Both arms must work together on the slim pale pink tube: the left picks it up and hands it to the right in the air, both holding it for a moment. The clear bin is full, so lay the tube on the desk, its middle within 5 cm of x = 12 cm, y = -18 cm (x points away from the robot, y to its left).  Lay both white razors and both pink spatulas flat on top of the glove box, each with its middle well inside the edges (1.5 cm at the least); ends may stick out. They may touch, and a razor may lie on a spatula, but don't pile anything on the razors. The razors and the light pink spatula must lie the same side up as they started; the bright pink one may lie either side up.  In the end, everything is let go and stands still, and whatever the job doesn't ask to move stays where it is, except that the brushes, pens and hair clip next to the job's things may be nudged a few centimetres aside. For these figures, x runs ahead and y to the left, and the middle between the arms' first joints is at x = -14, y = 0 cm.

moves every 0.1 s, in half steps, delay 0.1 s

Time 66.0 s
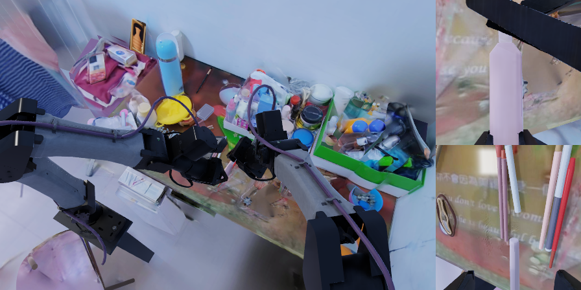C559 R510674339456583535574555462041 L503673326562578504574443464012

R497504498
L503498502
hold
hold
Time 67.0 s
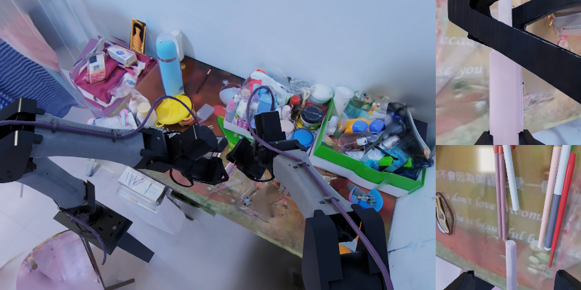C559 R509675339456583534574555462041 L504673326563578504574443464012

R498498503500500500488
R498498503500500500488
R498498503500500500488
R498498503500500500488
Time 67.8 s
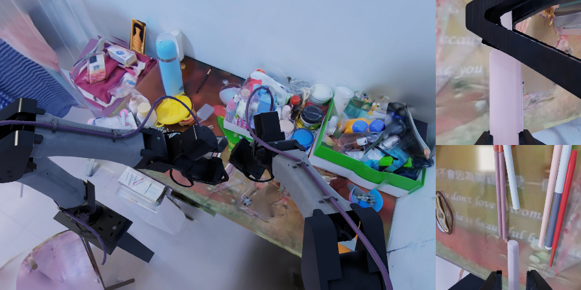C559 R509675339455583534574555461012 L504673326563578504574443464012

R500496503500500500495
R500496503503500500504
R500496503
R500496503
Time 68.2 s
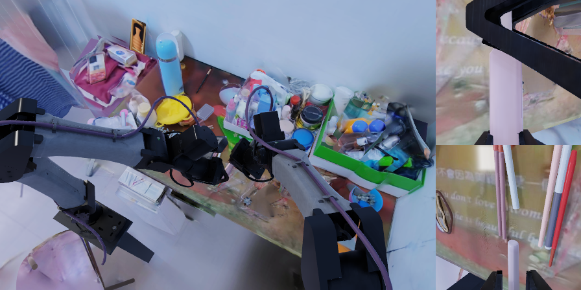C559 R509675339455583533574555462012 L504673326563578504574443464012

R500496503
R500496503
R500496503
R500496503
R500496503
R500496503
R500496503
R500496503 L496504499502500501522
R500496503 L492506497500500503522
L475504493498502509515
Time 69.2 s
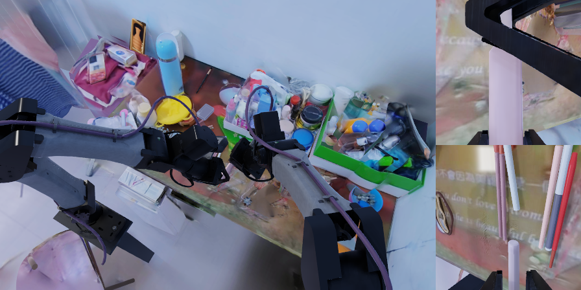C559 R509675339456583534574555462012 L504673326562578504574443464025

R501498496 L458502489496502515500
R520502472498488493500 L427482493501504521500
R538506449500478487500 L406456496505504522500
R565488416508454468500 L378444515510510542500
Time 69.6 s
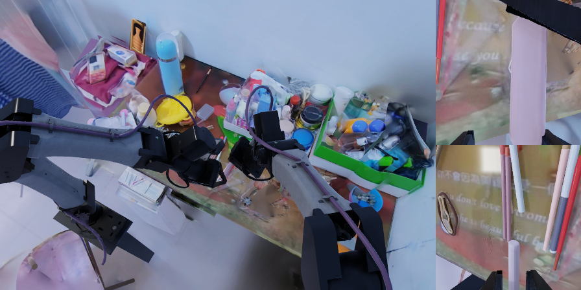C559 R508675340455582535574556463012 L500674325558582503576447464033

R591470389516436451500 L353456536516510564500
R609478370514416434500 L369452549516508564500
R618502351508402422500 L380448545511506557500
R630550366503394410500 L413454533507502536500
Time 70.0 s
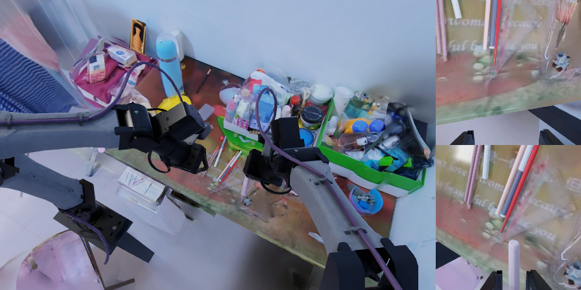C559 R521669327464587533591541492012 L486661331542590508583465457033

R638580388500388403500 L441460522505498519500
R618584433498402422500 L459486506503500512500
R595572468497416439500 L470494499503500510500
R560584489494442462500 L479494501501498506500
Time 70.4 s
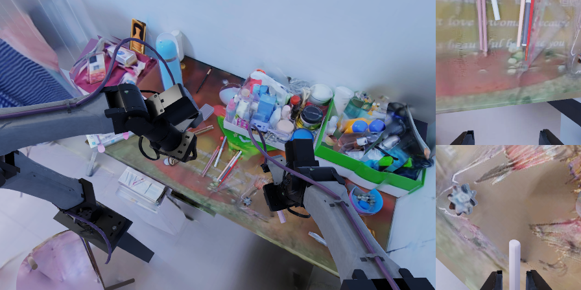C559 R539678312487596523593503536012 L480655335534594510586474456033

R537616489487464477500 L483492502
R521628455473480489500 L486490502
R514614434467490494500 L488492503
R510564449477494497500 L488492503
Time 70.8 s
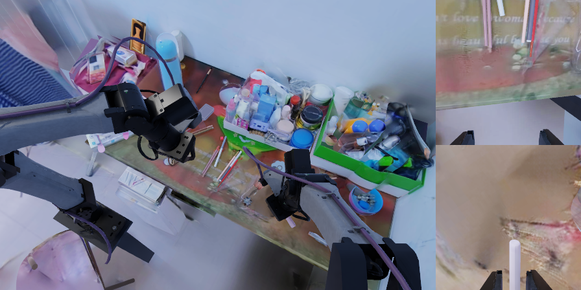C559 R543693310494598516585496553012 L479655335532594509586475455033

R508534468487496497500 L490492503
R509518476491496498500 L494494501
R509518476490498497500
R508518473488498498500
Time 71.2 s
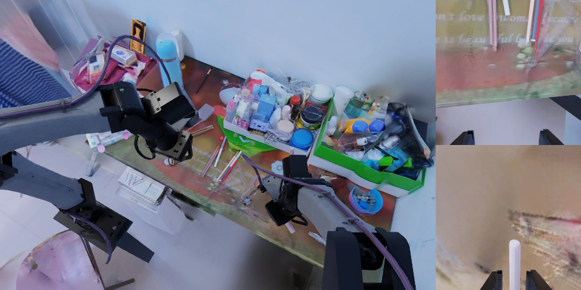C559 R544697308495599514584497554012 L477654335532594510587476456033

R508516471487498497500
R506516474488498498500
R505512478490498500500
R502508484493498499500
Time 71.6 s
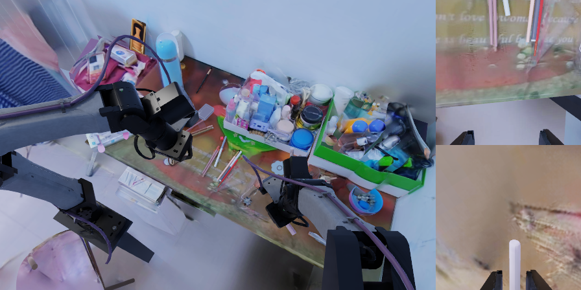C559 R544698307495599512584498554012 L477654335532594510587476456033

R500504490
R498500496
hold
hold
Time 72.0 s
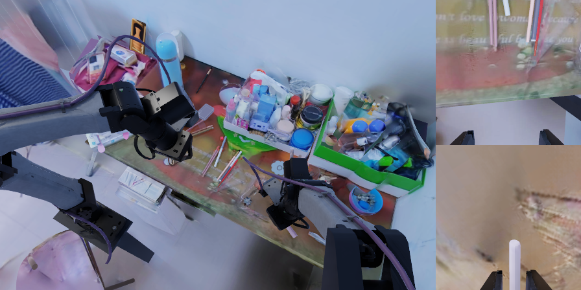C559 R545698305495599509584499555012 L477654335532594510587476456033

hold
hold
hold
R502500501500502500516
R502500501500502500516
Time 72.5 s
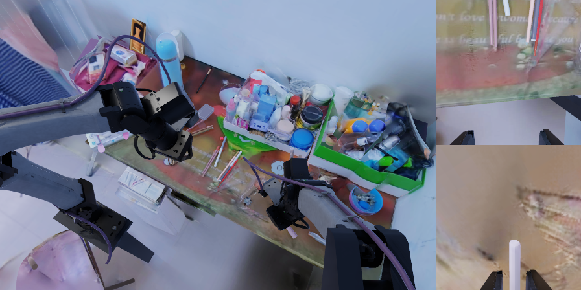C559 R545699305495599509584499555014 L477654335532594510587476456033

R500472513507502501511
R500444523513500500500
R500394497507500501500
R497348475502500501500
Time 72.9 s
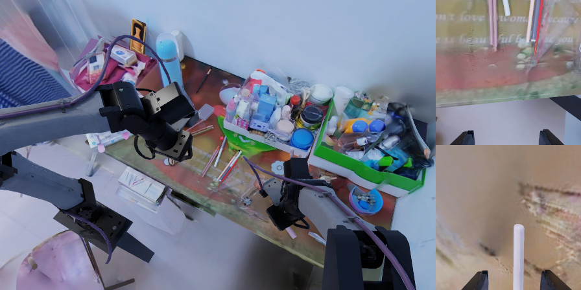C559 R545696305495600508584499555026 L477654335532594510587476456033

R503338474509512502500
R510356475514524501500
R532406457507562501500
R554440446502594501500
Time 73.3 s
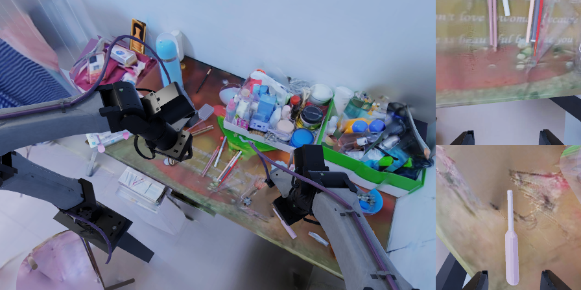C559 R545674303496598517586495550026 L477654335532594510587476456033

R575462442500622500500
R583472441501636498500
R573472451507626501500
R561466465513614503500
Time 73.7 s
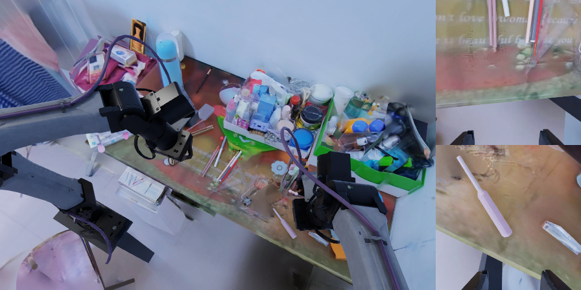C559 R556668295505599516600496498026 L477654335532594510587475456033

R545456482522580502500
R535450495525552497500
R522460502521530496500
R513472506515516497500
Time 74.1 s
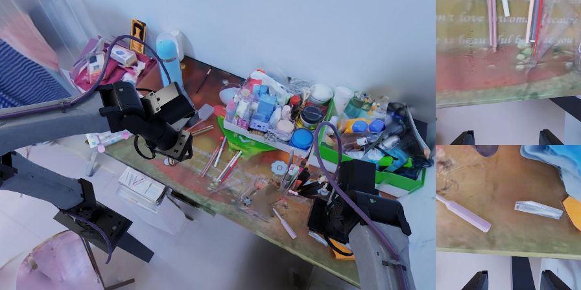C559 R562664291510598519592498460026 L477654335532594510587475456033

R509480507510510497500
R509482507510508497500
R508482509510506497500
R508482509510506497500
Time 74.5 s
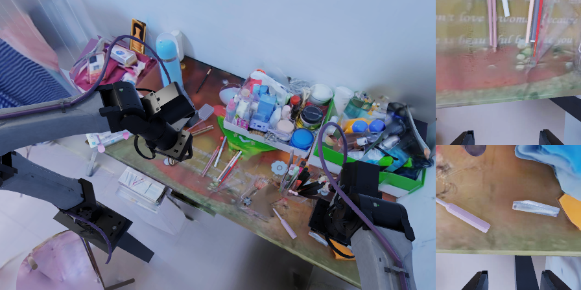C559 R563663291511598519590498457026 L477654335532594510587475456033

R508482509508504496500
R505484509508504496500
R504488508507502498500
R503494505
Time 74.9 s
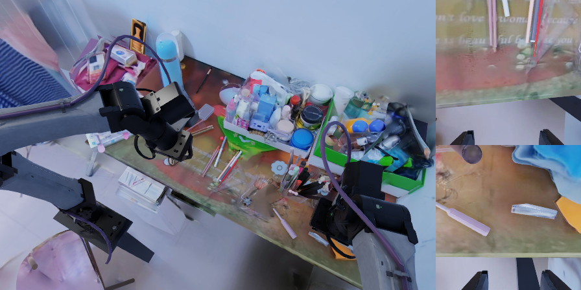C559 R563661291512597522589499455026 L477654335532594510587475456033

R502498504
R502500504
hold
hold
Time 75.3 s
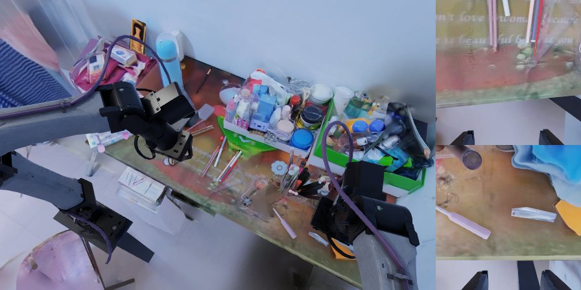C559 R564661292513596523589499455026 L477654335532594510587476456033

hold
hold
hold
hold
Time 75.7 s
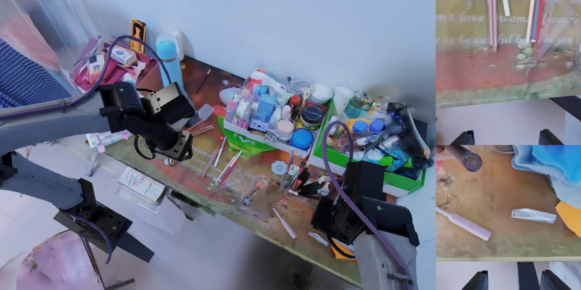C559 R564661292513596523589499454026 L477654335532594510587476456033

hold
hold
hold
hold
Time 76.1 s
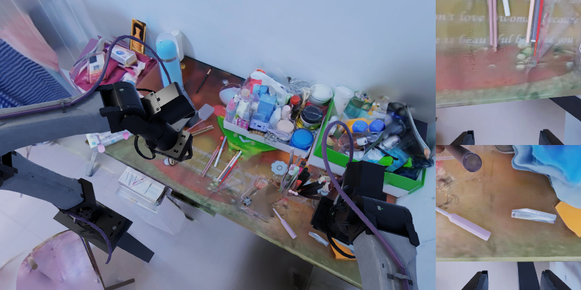C559 R564661292513596523589499454026 L477654335532594510587476456033

hold
hold
hold
hold
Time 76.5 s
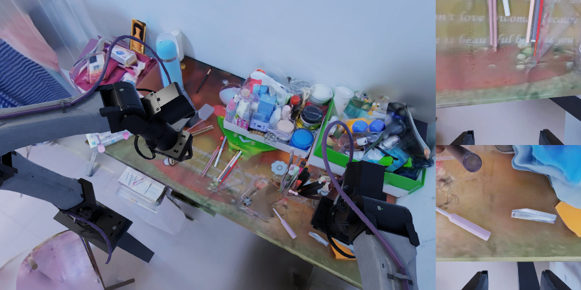C559 R564661292513596523589499454026 L477654335532594510587476456033

done
